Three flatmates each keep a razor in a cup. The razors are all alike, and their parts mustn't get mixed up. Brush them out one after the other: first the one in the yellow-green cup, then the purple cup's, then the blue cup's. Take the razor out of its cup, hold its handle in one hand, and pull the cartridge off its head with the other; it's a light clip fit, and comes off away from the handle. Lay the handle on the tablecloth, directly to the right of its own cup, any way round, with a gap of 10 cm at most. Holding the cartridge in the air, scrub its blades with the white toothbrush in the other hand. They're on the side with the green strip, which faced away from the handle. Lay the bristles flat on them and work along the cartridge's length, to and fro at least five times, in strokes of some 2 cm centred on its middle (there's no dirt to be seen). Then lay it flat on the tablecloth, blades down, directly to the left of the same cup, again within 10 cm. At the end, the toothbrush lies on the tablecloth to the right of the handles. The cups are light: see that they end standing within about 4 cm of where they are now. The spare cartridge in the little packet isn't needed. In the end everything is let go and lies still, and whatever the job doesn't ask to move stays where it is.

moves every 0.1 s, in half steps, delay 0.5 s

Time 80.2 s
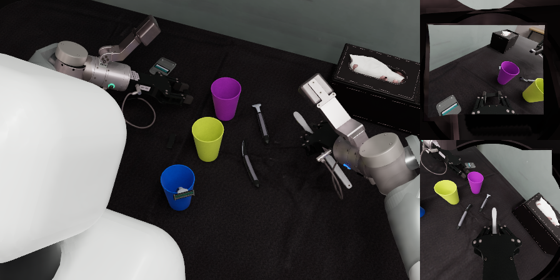C553 R546712414473564572584479550012e576661287 L487730453587548515527481406038e390664379

R493532496484530507490 L499498504500500500513
R497532497484532507490
R494520498490518505490
R496518499495510503490
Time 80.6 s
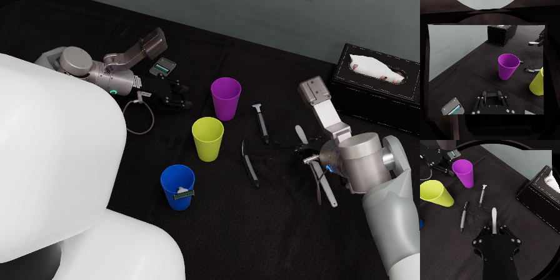C553 R546722411486575564595492529012e572668289 L487733453584551519522499403039e389663379

R503520497494512500490
R497518497496508502490
R496516499e510486503
R501518498e519478503
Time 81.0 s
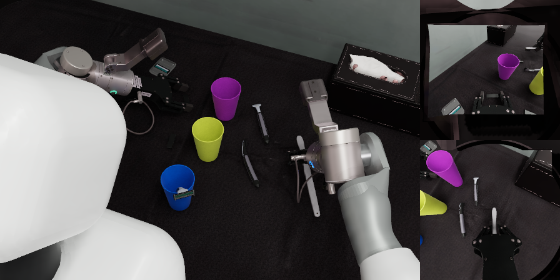C553 R545727411494581558599499511012e565675293 L487733453584551519522499403052e389663379

R510514498
R504514498
R503516500
R501514498
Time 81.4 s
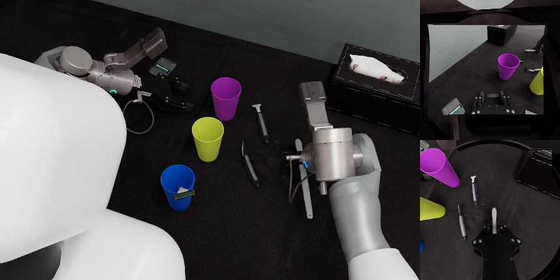C553 R545729411497582556600500506012e562678294 L487733453584551519522499403052e389663379

R500508497500500500515e509488502
R498504499500500500515e509488502
R506502500500500497513
hold
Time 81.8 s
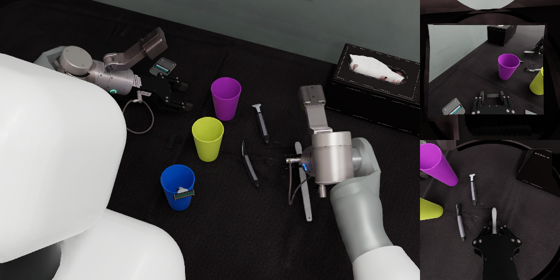C553 R545732411497583556600500505012e565675294 L487733453584551519522499403052e389663379

hold
hold
hold
hold
